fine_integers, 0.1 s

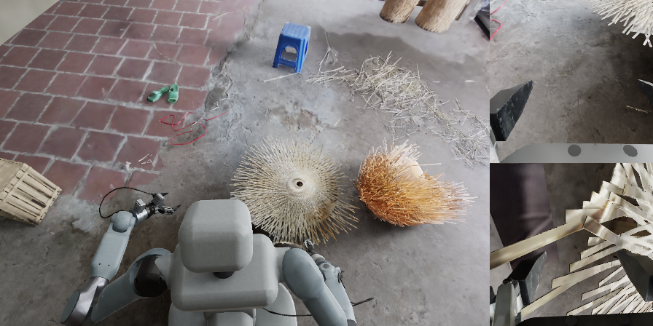R 192 -403 128, 64 6 -77, 76 16 64, 76. L 430 291 297, 59 -59 -56, -71 -71 0, 101. Camera -136 -48 1554, 52 -3 -85, -5 -100 1
19168,-40259,12768,16517,19759,6610,7623,42954,29082,29718,23017,-9564,12295,10140

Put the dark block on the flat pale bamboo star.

18796,-39780,12944,17081,21040,5394,8304,42955,29081,29721,23017,-9563,12290,10140
